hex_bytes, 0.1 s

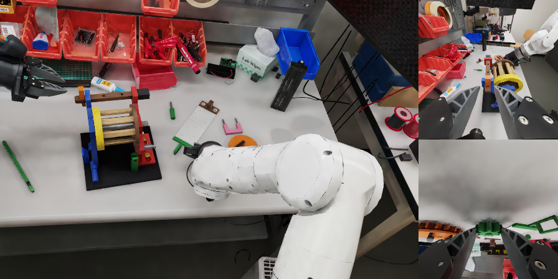R 158 837 601, 9 71 70, -99 1 12, 41. L -228 633 580, 83 50 23, 28 -3 -96, 26. Camera 858, 15 79 60, 98 -18 0

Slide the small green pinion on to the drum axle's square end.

7BD82C7B77D882982DFFF800800800800800800B1B
